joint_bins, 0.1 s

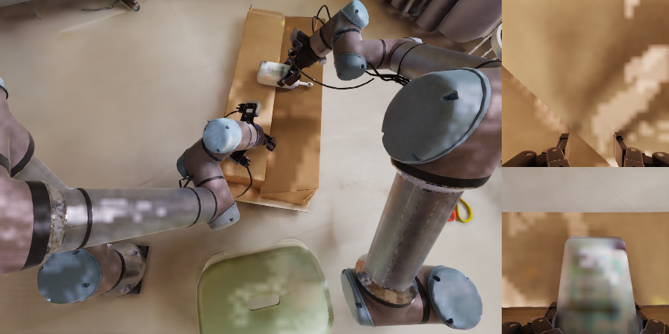R joints 95 -52 84 -131 -55 106, 700 -74 92, 7 57 -82, 99 -13 -1, 75. L joints 27 -70 125 -178 -75 -21, 446 -20 84, 47 -36 -81, 61 80 0, 50. Camera 76 1 756, 35 4 -94, 5 -100 -2

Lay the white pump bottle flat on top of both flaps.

128 127 128 129 128 128 255 128 127 127 131 129 128 255
